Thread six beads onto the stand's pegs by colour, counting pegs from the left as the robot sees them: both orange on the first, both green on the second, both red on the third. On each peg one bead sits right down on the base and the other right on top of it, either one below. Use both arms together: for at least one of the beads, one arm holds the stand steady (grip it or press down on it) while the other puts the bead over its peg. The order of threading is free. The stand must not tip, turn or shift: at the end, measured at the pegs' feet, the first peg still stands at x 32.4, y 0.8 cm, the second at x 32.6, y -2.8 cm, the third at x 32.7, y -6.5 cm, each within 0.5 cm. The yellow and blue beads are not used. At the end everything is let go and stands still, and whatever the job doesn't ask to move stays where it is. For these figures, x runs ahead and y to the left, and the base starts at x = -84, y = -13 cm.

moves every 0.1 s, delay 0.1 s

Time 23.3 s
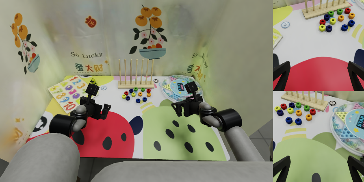C545 R554630361465558574591500543089e587604242 L458631357531558576593500463089e440603235

B519497501
B519497501
B518496500
B518496500
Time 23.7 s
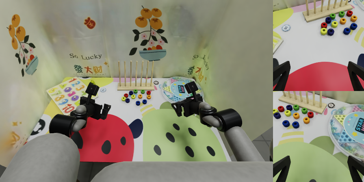C545 R555629359466558574591500542089e588604241 L459630356531558576593500462089e441602234

B518496501
B519497501
B519497501
B519497501
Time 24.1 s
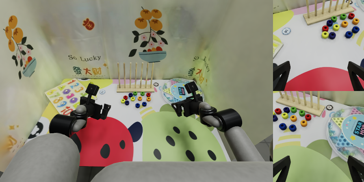C545 R557629362467558575591500541089e588603243 L461630360532558575592500461089e441602238

B519497500
B518497500
B518497501
B518496501
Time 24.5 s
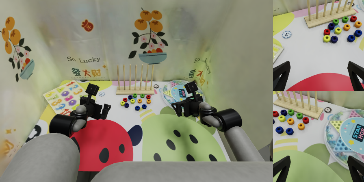C546 R557630358465558574591500542089e589604239 L461630354531558576593500462089e443602232

B519496501
B519496501
B519497501
B519497501
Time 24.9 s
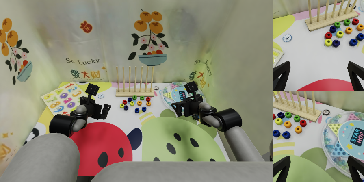C545 R553628362465558574590500543089e586603243 L457629357530558576593500463089e440601235

B518497500
B518497500
B518496501
B519496501
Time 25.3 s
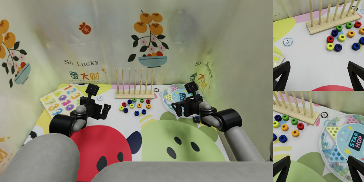C546 R555632360465558574591500542089e588606241 L459632356531558576593500462089e441605234

B519496501
B519497501
B519497501
B518497500
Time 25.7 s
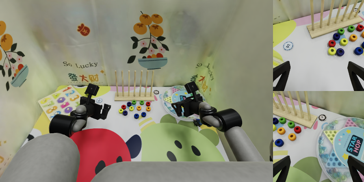C546 R555626359465558574591500542089e587600241 L459627355531558576593500462089e441599234

B518497501
B514497501
B509498500
hold
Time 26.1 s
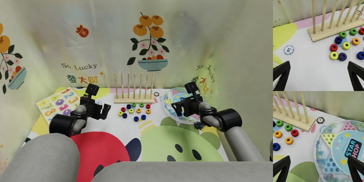C546 R555630357465558574590500543089e588604238 L459631352530558576593500463089e442603230

hold
hold
hold
R495509509499499499495 L511503503499501501500
R490518518497498499495 L521507506498502501500
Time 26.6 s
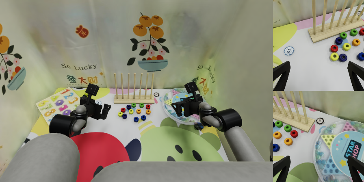C546 R554632357464558573590500544087e588604240 L460631352530558576593500463089e442603231

R490522524497498498492 L530509508498503501495
R490518527498498498492 L528508510498502502495
R487519526497498498492 L532509510498503501492
R492510517499499499492 L518503508499502501493
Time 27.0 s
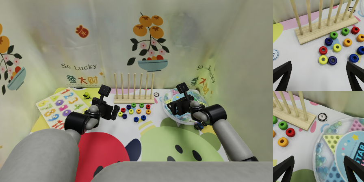C546 R550643366465564568589500546075e587604249 L474637354534561572591499458082e443604236

R493503514500498500492 L517503508499501502492e498497515
R493507513499498500492 L525507510499502502492e501497520
R491510513499498499492 L535510509498504501492
R492505509499499500492 L520505509
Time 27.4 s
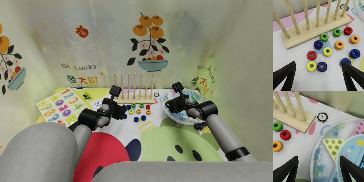C546 R548647370465566566588499547061e585603255 L483641356535564568589499455068e444604242

R495499505500499501492 L522502510500502501492
R498497503500499501492 L527507510499502502492
R498499501500500500492 L535508510498503501495
R498499501500500500492 L522503509
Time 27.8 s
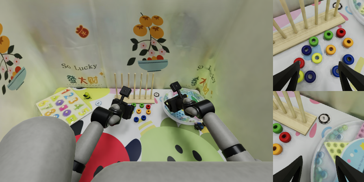C546 R547648371464566566588500548048e584603257 L494646359536566566588499452059e448605248

R498499501500500500492 L522503510499502501495
R498499500500500500492 L528507510499503502495
R499499500500499500492 L536508510498504502493
R499499500500499500492 L523502509499502501495
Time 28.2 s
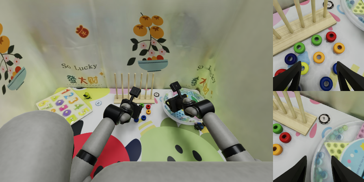C546 R547647372464566566588500548034e584603257 L505650361538569562586500449052e454605255

R499499501500500500492 L522501510500501501492
R499498501500500500492 L523506509499502502492
R499499500500500500492 L527506507499503501494
R499499501500500500492 L521501508
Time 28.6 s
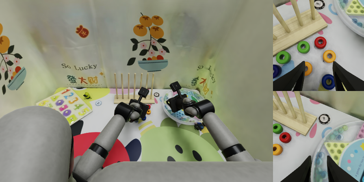C546 R547647372464566566588500548021e584603257 L513654364538571559585500447041e459605260

R499499500500500500492 L516500507501501500500
R499499500500500500493 L511502504
R499499500500500500494 L506504504
R499499501500500500495 L505504503501501501500
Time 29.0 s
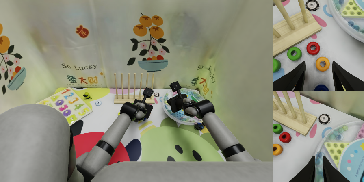C546 R547647372464566566588500548008e584603257 L517657365538571559584500447041e462605263

R499499501500500500495 L505503502
L505501503
L505502503
L505502503
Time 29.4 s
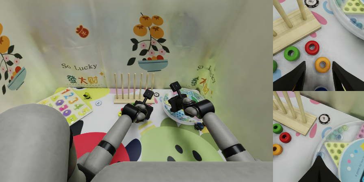C546 R547647372464566566588500548000e584603257 L517660365537572559584500446041e463605263

L505499502
L504496502
R499498500 L504495502
L503496502
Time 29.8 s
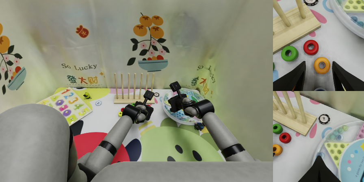C546 R547648372464566566588500548000e584603258 L518661365537572559584500446041e464605264

L503496502
R500498500 L502497502
R499498500 L502497502
L502497502
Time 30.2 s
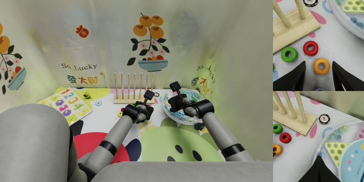C546 R547648372464566566588500548000e584603258 L518660366537571559584500446041e464605264

L502497501
R500498500 L501497501
L501497501
L501497501
L501497501
L501497501
L501497501
L501498501
L501498500
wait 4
L502505499
L505511498
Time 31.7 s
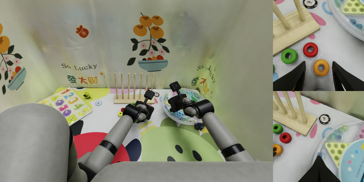C546 R547648372464566566588500548000e584603258 L519660366538571560584501446041e465605264

L504514498
L503512499
L500507500
L499503500
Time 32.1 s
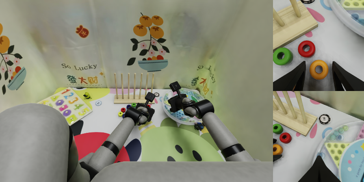C546 R547648372464566566588500548000e584603258 L520665366537571559584501446041e466605265

L499501500499500500495
L499501500499500500495
L499501500499500500492
L499499500500500500492
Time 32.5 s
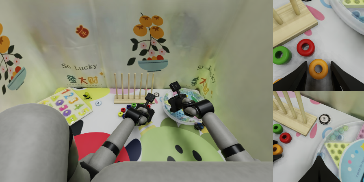C546 R547648372464566566588500548000e584603258 L520666366538571559584501445033e466605265

L499499500500500500492
L499499500500500500492
L499499501499500500492
L499500500499500500495
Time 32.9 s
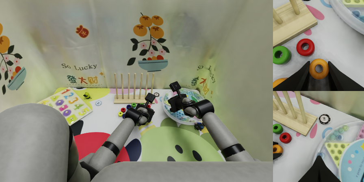C546 R547648372464566566588500548000e584603258 L520666366538571559584501445027e466605265

L499499501500499499495
L499488501500499499506
L499478500
L499474500
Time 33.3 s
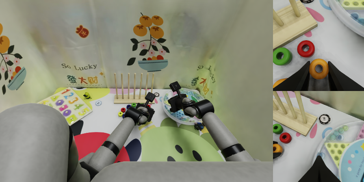C546 R547648372464566566588500548000e584603258 L520661366538571560584501445027e466605265

L499478498
L499488498
L499495500
L498500499
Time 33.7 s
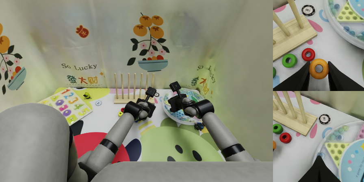C546 R547648372464566566588500548000e584603258 L520655366539570560584501445027e464605264

L498500498
hold
hold
hold
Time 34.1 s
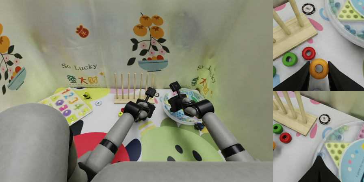C546 R547648372464566566588500548000e583603258 L520656366538571559584500445027e464605264

hold
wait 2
R489503504 L493492503
R479507508 L487484506500498500500
R469508512 L480475510501497500500
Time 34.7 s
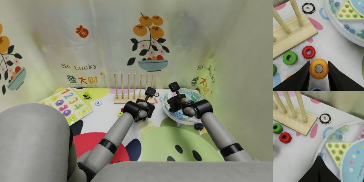C546 R543650372464567565588500548000e581603260 L519654366538571559584500446027e463604264

R468505515 L476471513501496500500
R470504515 L476473512500497501500
R477505517 L478473511500497500500
R483506520 L476471512501496500500
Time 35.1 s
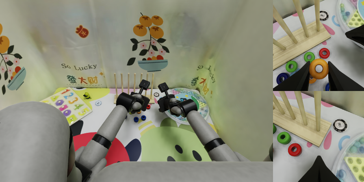C546 R532655377464567565588501548000e573603266 L509643370534572561587501450027e460603266

R486506521 L475471512501497500500
R489500513 L486482508
R493499512 L485481508500498500500
R496503514 L480477508499497500500
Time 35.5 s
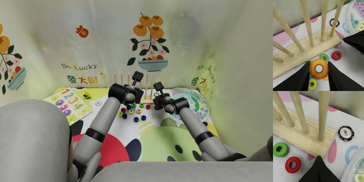C546 R528658383464566566588500548000e568602272 L502636372532572562588500453027e457601268

R495504517 L474468514501496500500
R496499511 L485478510
R497495505 L487481507501498499500
R498496502 L481478507500498499500
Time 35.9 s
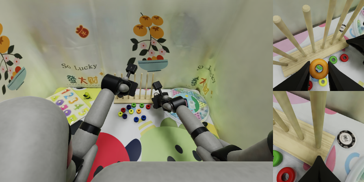C546 R528660386465567566588500547000e566600275 L495627376530572563590501457027e455599270

R498496502 L474471512501496500500
R498496502 L485479509
R498498502 L488479508500499500500
R498501502 L482476508499498499500
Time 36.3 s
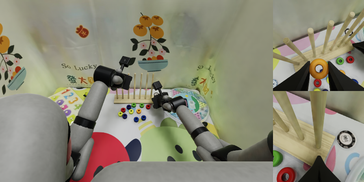C546 R528660387465566566588500548000e565600276 L488619378527572564592501460027e453597273

R498503502 L474468513501496500500
R499502500 L485478509
R499501501 L488483511501499499500
R499503501 L484483515500498499500
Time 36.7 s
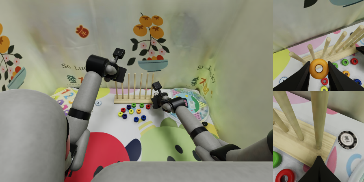C546 R527661387465566566588500548000e565600276 L482610382526571565593501463027e451593277

R499504500 L479480519
L490486511e492486510
R500500500 L494496511
R500502499 L491501514
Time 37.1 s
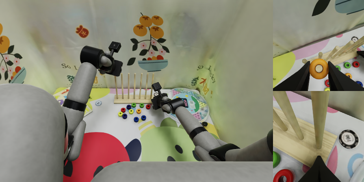C546 R527663387464566566588500548000e564600276 L477606387525572565593500464027e449589281

R501503497 L491499515
R501503497 L495497513
R501503498 L496497510
R501504497 L497500506
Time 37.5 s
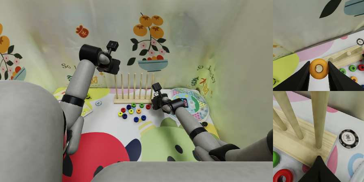C546 R527663387464566567588499548000e564600276 L474607391524572566594501466027e448587283

R502505496 L496503504
R502506495 L495505502
R502507494 L495506501
R501507494 L497505501
